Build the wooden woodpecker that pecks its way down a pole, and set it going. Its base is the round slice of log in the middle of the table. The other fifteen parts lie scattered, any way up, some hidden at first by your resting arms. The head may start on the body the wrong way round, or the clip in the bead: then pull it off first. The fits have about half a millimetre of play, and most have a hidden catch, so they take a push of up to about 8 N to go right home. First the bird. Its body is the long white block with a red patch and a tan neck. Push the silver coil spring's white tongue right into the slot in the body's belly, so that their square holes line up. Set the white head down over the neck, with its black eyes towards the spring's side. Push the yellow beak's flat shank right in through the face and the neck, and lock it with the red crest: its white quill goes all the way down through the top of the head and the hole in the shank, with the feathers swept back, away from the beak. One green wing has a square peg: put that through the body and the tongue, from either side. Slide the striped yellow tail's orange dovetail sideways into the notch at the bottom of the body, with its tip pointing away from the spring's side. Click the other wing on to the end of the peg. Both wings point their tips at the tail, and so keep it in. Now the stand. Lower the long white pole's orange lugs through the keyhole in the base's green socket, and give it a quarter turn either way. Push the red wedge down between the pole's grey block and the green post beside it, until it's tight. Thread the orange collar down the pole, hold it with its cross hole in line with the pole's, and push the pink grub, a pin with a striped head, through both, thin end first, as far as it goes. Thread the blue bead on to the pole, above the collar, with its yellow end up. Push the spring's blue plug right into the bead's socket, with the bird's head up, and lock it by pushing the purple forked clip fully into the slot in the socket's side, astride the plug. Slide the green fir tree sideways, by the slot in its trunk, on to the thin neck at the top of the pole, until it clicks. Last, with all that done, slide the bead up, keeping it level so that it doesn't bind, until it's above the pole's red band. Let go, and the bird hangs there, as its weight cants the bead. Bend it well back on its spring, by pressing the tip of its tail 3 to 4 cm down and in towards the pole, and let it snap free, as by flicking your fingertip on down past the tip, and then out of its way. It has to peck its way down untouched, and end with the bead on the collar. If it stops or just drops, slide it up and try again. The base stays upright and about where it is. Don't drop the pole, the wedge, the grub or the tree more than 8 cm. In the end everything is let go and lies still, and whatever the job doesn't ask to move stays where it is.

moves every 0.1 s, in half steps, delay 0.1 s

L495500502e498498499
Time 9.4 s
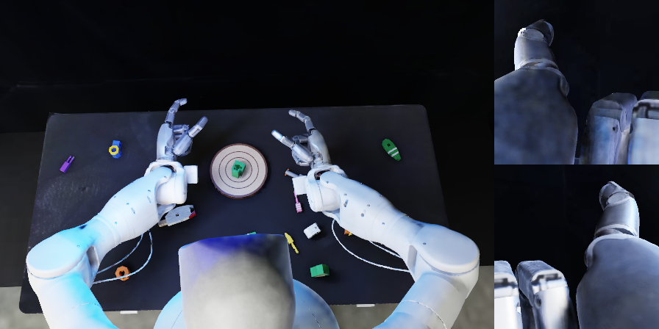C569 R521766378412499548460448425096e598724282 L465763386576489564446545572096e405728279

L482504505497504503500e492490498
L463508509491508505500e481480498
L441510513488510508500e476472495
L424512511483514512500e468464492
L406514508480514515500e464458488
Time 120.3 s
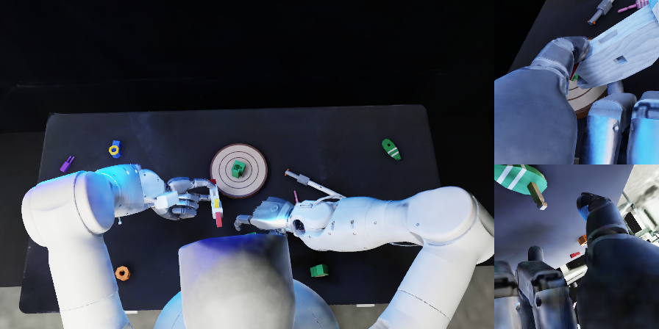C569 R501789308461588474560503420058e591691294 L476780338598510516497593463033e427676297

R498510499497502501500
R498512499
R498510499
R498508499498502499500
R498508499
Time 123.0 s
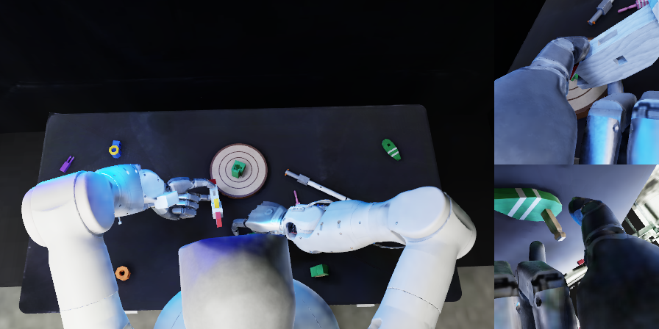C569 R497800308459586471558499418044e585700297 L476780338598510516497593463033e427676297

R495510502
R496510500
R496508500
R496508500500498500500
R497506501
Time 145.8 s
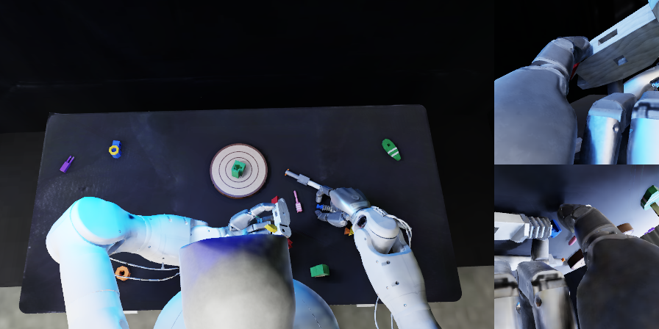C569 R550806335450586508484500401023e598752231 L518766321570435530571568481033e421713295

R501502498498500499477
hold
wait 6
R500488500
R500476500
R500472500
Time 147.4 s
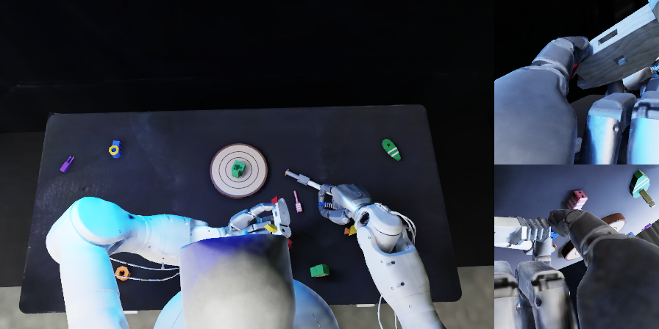C569 R550799334451587507484499401007e600751230 L518766321570435530571568481033e421713295

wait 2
R497488501500500504496
R496476500499500506496
R495474497497500505496
R496474498497500505496
R496474500497498507496
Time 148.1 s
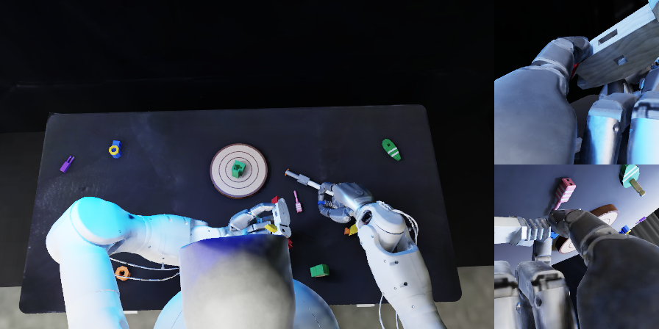C569 R549794334447585506484497401007e600750230 L518766321570435530571568481033e421713295

R496474500497498507496
R496478500
R492480498500500504496
R488478497499500506496
R486476496497500507496
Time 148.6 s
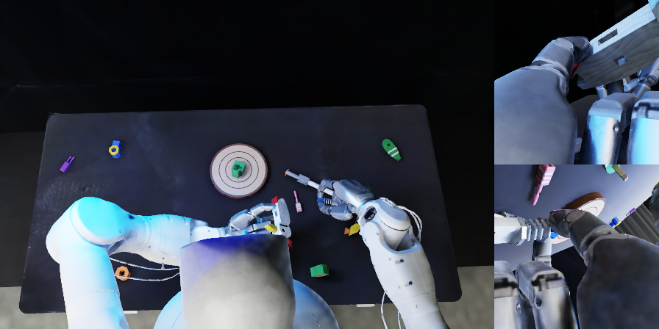C569 R547788334443582504485495401007e600750230 L518766321570435530571568481033e421713295

R486476498497500507496
R486476498497498505496
R486476498497498505496
R486476498498500508496
R492484498
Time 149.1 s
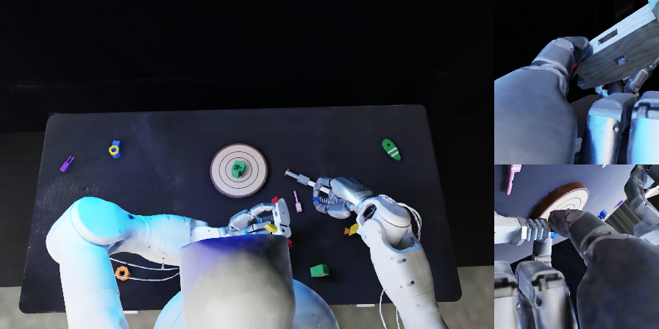C569 R543781333437578502486491401007e599751230 L518766321570435530571568481033e421713295

R490486498498500504496
R484480497497500505496
R484478497
R484478497497498505496
R484478497497498505496
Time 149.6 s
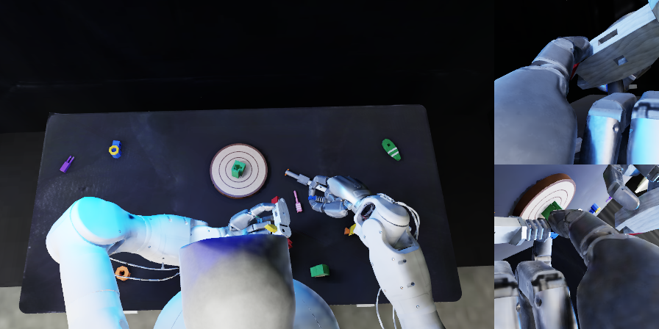C569 R540776332434575500487489401007e598752230 L518766321570435530571568481033e421713295

R484478497499500506496
R484478497499500506496
R488486497
R487486499498500504496
R484482497497500505496
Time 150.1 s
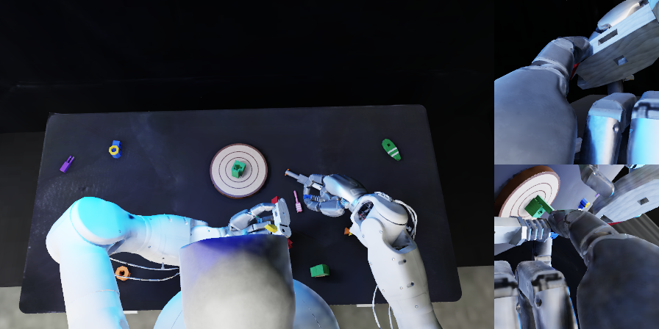C569 R536771331431572499488487402007e596753231 L518766321570435530571568481033e421713295

R482478496497500505496
R482478496497498505496
R481480498
R481480498500500504496
R480480495499500506496
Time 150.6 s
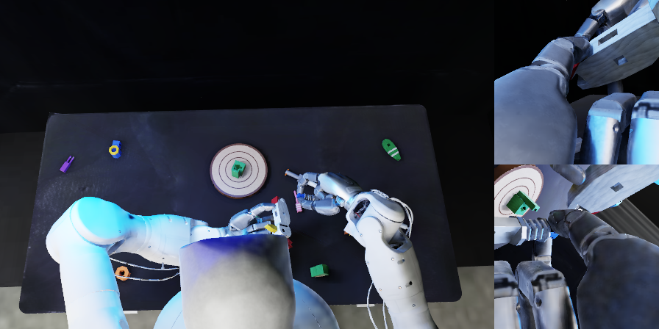C569 R531766330427569497490485402007e594755232 L518766321570435530571568481033e421713295

R486486496
R486486498498500504496e504498506
R482482496497500505496e503498508
R482482496497500505496
R480482495497498505496
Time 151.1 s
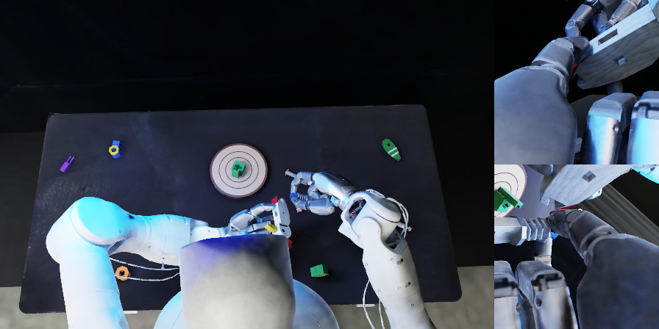C569 R526761329424565496490482402007e593756233 L518766321570435530571568481033e421713295

R480480495497498505496
R479480497499500506496
R479482497499500506496
R486488498
R485488495498500504496e504498506
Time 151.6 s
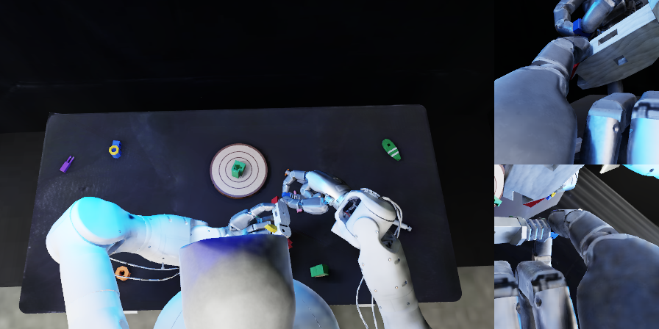C569 R521757328421561494492480402007e590757234 L518766321570435530571568481033e421713295

R480484495497498505496e503498508
R479482497497498505496
R478482494497500505496
R478484494499500506496
R478484496499500506496
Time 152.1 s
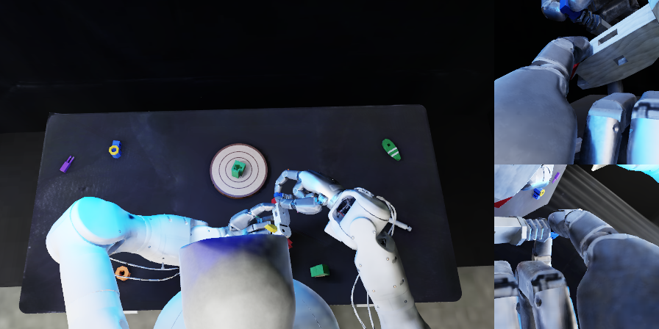C569 R516752327418557492494478403007e589758236 L518766321570435530571568481033e421713295

R478482496497500505496
R484486497
R485490495499498506496e506496505
R478488494498498510496e506496505
R477486494496500509496
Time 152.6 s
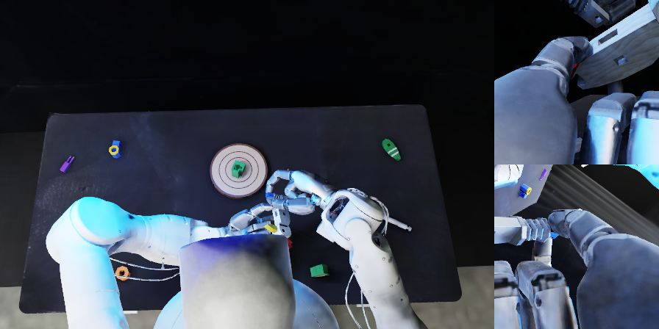C569 R511749325415552491496476403007e587759237 L518766321570435530571568481033e421713295

R477486494497500507496
R476486495498498508496
R478486496498500508496
R480488495497500507496e506496505
R485492495497500505496e516492508
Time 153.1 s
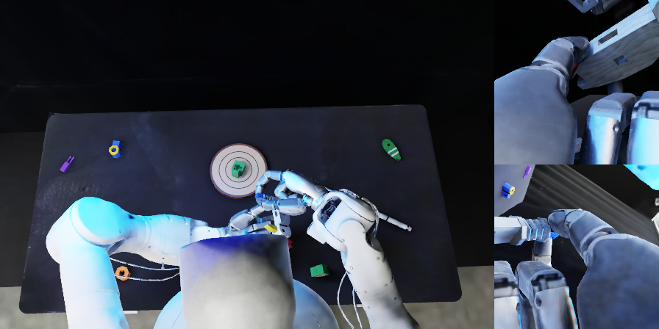C569 R505745324412545489498473404007e584760238 L518766321570435530571568481033e421713295

R488498497498500508496
R485498493497498512496
R484498492495498511496
R485500495495498511496
R486500496497498512496e512494499
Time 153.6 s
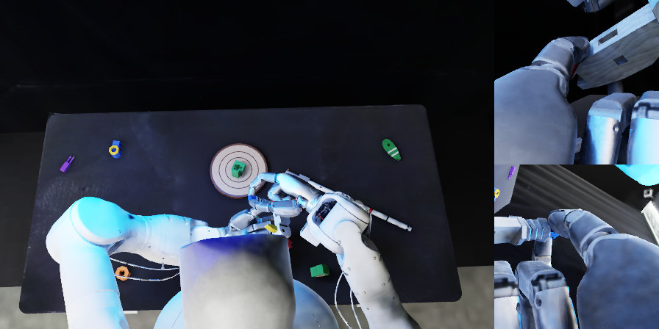C569 R501744322408537486502470405007e585760238 L518766321570435530571568481033e421713295

R489500495498500510496e516492499
R495500497
R501502498
R504506500498500504496
R505506498
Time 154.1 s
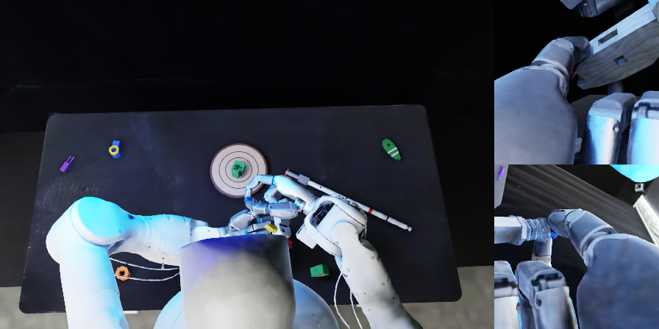C569 R499745321406532485504468405007e587759237 L518766321570435530571568481033e421713295

R503506497e522488501
R503504499501498503496e525488503
R504504500
R504506500499500502496
R504506500
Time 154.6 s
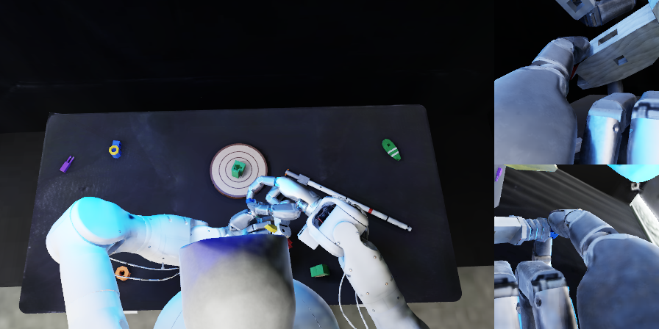C569 R500747321406530485505468405007e590757237 L518766321570435530571568481033e421713295

R505504498498500504496
R505504498
R503506499e517490501
R503506499501500503496e517490501
R504506500
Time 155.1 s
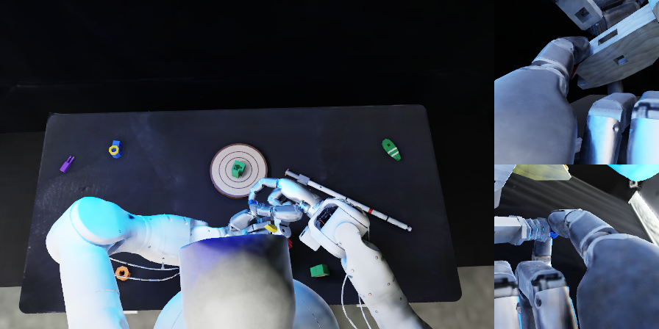C569 R502748321405528485506467406007e591756236 L518766321570435530571568481033e421713295

R503504499
hold
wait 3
R503502499497498501496
R505504498
R507504499497496501496
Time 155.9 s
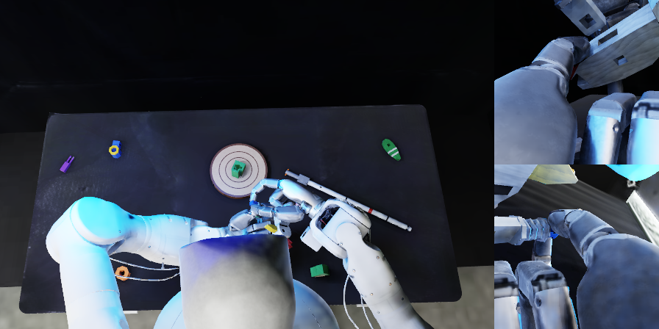C569 R502749320405527484507466406007e593756235 L518766321570435530571568481033e421713295

R504502500
R503502499
R505502498497498501496
R505504498496496500496e515490507
R503504499e514490508
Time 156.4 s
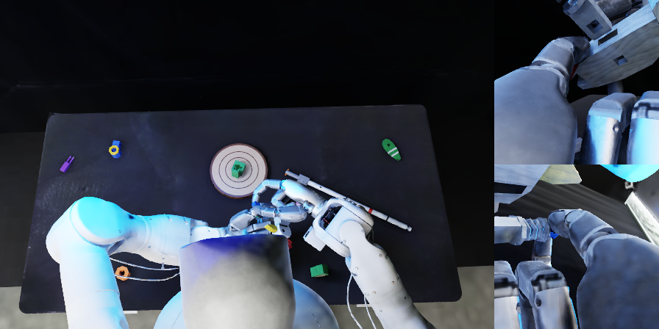C569 R504750320405526481509464407007e593755235 L518766321570435530571568481033e421713295

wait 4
R500500500
R502500501
R504502500
R505504498
R503504497
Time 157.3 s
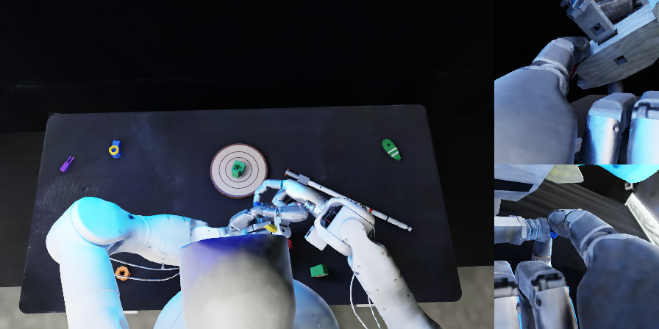C569 R505750320405525480510464407007e595754236 L518766321570435530571568481033e421713295

R504504500
R504504500
R504504500
R504504500e510492502
Re509492504
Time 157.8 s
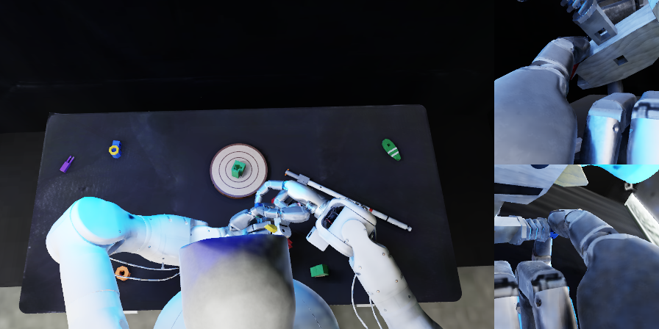C569 R505751320405525480510464407007e596753235 L518766321570435530571568481033e421713295

hold
hold
hold
R504504500
R507508499
R510510498
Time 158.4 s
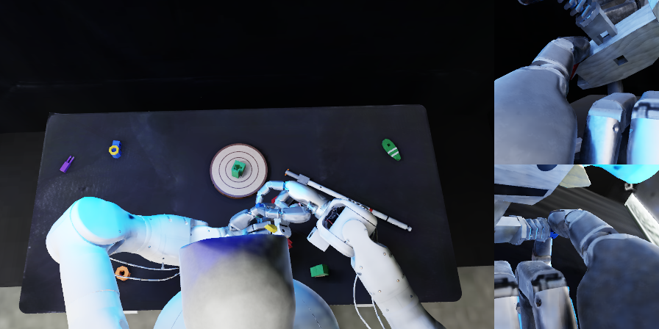C569 R506752320405525480510464407007e597752235 L518766321570435530571568481033e421713295

R510508498
R507506499
R507508499
R507508499
R506508501
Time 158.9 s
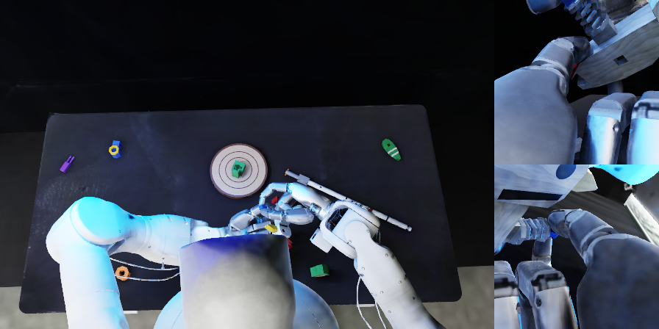C569 R508753319405525480510464407007e598752234 L518766321570435530571568481033e421713295

R506508501
R507508499
R507508499
R507510499
R506508501
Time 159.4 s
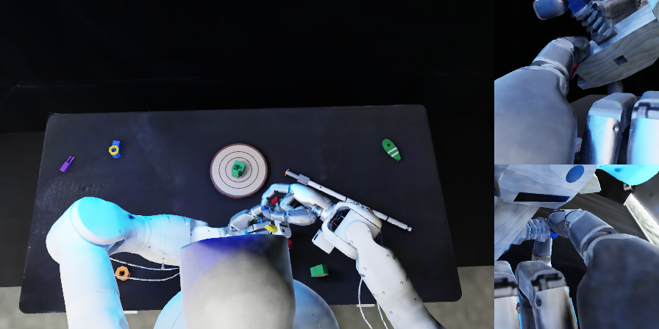C569 R509754319405525480510464407007e599751233 L518766321570435530571568481033e421713295

R506508501
R506508501
R508508502
R509510500
R506510501
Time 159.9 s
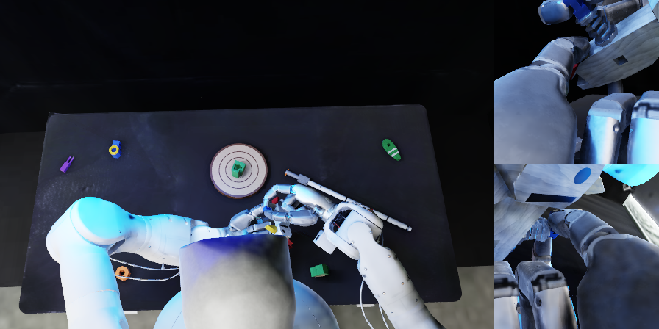C569 R510755319405524479511464407007e599751233 L519766321570435530571568480033e421713295

R505508503 L498498504
R505508503 L498498504
R505508503 L498498504
R505508503 L498498504
R504508502 L498498504
R503508503 L498498504
R505508504 L498498504
R505508503 L498498504
R504508502 L498498504
R504508502 L498498504
R504508502 L498498504
R504508502 L498496504
R504508502 L498496504
R504508502 L498498504
R500504504 L498498504
R496500505 L498498504
R497500503
R497500501
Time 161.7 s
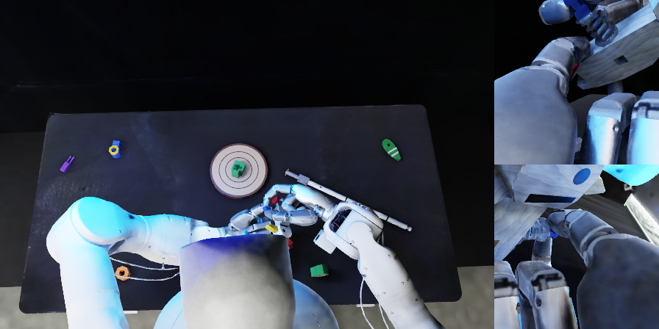C569 R510755319405525480510464407007e599751233 L518766321570435530571568481032e421713295

hold
hold
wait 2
R500500500500500500520
R500500500500500500520
R500500500500500500512
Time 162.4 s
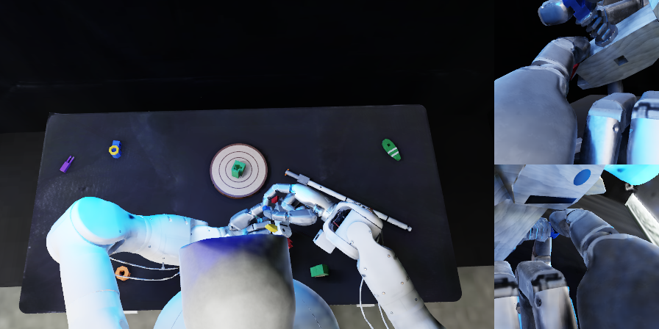C569 R510755319405526480510464407015e599751233 L518766322570435530571567481032e421713295

hold
hold
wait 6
R510498502 L498502499512506508490
R520496505 L496504500523514517490
R522494504500498500540 L494502504526514521490
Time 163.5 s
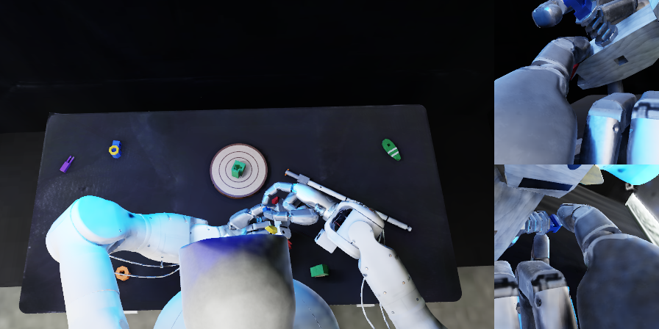C569 R511755320405526480510464407022e600751233 L518766321574436523567572483032e421711295

R522494504500498500540 L495500502528514520490
R522494506500500500534 L493500501528514520490
R522494506500502500519 L493500501527514519490
R520496509503502497508 L495498502527514519490
R517500512504502495500 L495498502527514519490
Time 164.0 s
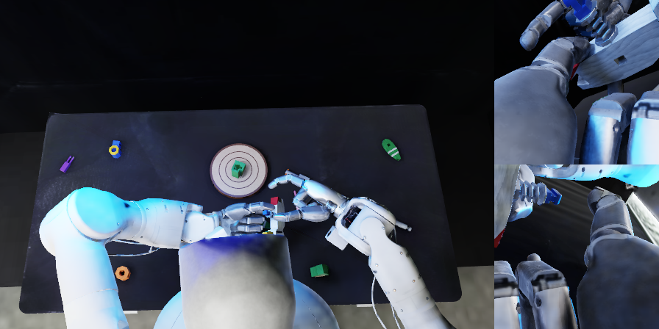C569 R517753321405526481509464407077e602748233 L517767321586449497550586495032e422703297

R515506511505502494500 L494500504527514519490
R513510510505502494500 L494500504527514519490
R511514509507502494500 L495500502527514519490
R510518507507502494500 L493500501527514519490
R509522504504500495500 L493500501527514519490
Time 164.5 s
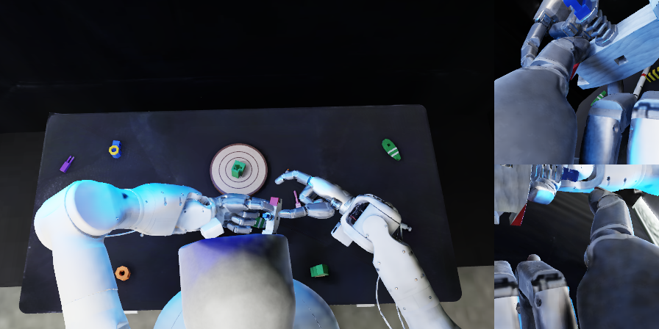C569 R521756324407533484505469405078e603747233 L515767322592470474534593512032e424694298

R507522503504500495500 L495500502527514519490
R505522503504500495500 L495500502527514519490
R506524501504500495500 L495502502527514519490
R506524501504500495500 L495504502527514519490
R504522500504500495500 L495504502528514520490
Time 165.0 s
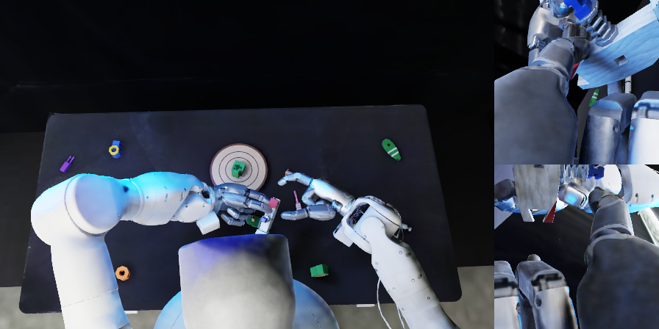C569 R523762325408538486503473404078e604747233 L513768322590496457519593532032e427684298

R504522500 L495504502528514520490
R505524498503500497500 L494504499527514519490
R503524497504500495500 L494506499527514519490
R503524497503498495500 L495508502527516519490
R503524497502498496500 L496508500527516519490
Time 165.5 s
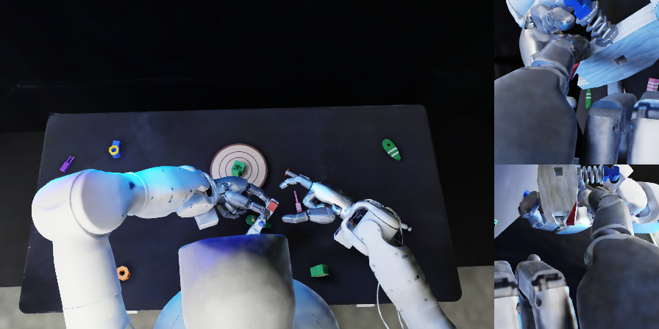C569 R524768325410542487502476403078e604747232 L511770322581525448508584554032e432675298

R503524497503500497500 L496510500527514519490
R502524496504500495500 L495512502527514519490
R502524496504498495500 L496512500526514521490
R504524495 L496512500526514521490e509484495
R504522495503498497500 L496514500527516519490e504490495
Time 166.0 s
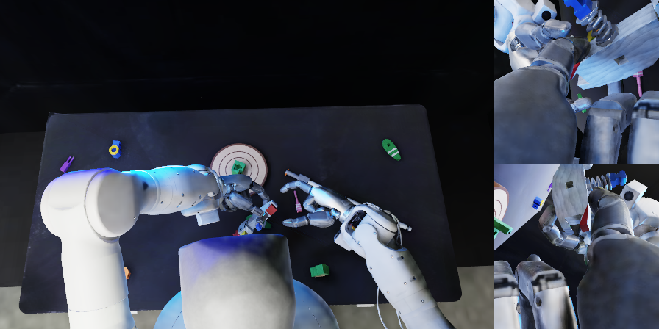C569 R525775324412546488502479402078e604747232 L510773322566553447503569572032e439668296

R503524495504498495500 L495514502527514519490
R503524495 L496514500527514519490
R503524495502498496500 L496516500527516519490
R503522495503498495500 L498518499526516521490e509498500
R504522495504498495500 L498518499526514521490e502502501
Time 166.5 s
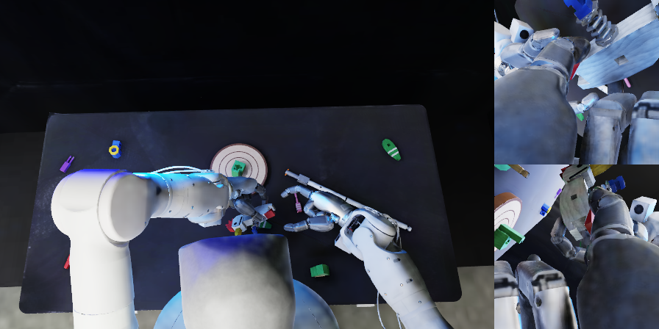C569 R526782323414550488503481402078e603747231 L508777323547576456503549587032e445665295

R504524495503496497500 L496518500527512519490
R503522493502496496500 L498518499527514519490
R503522493503498497500 L497518501527516519490e520502500
R503522493503498497500 L497518501527516519490e512508503
R503520493502498496500 L498518499523512517490
